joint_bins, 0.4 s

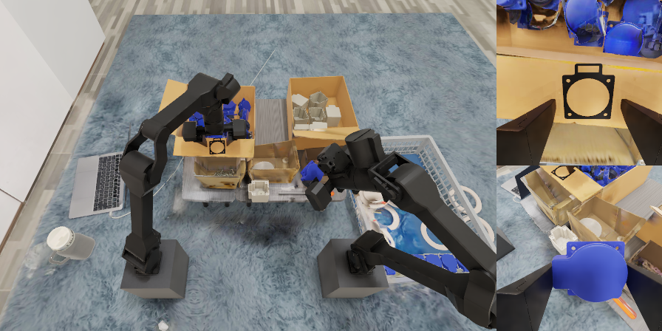R joints 36 44 53 -54 -9 -9, 169 -154 215, 47 54 -70, 75 -66 0, 59. L joints -31 115 108 -81 -3 -35, 340 118 134, 7 3 -100, 8 -100 -3, 62. Camera -197 15 822, 55 0 -84, 0 -100 0

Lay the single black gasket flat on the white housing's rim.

128 128 128 128 128 128 143 128 128 125 131 128 128 185
